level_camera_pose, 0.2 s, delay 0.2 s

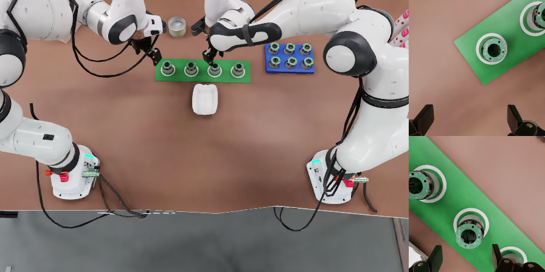R 64 1042 689, 2 100 -6, 70 3 71, 63. L -228 998 660, 0 100 0, 82 0 -58, 85. Camera 1142, 1 95 31, 100 -1 0
R516760422502600494570503571063 L443749415500600500582500442085

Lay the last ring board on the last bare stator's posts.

R516759422501600495570502571086
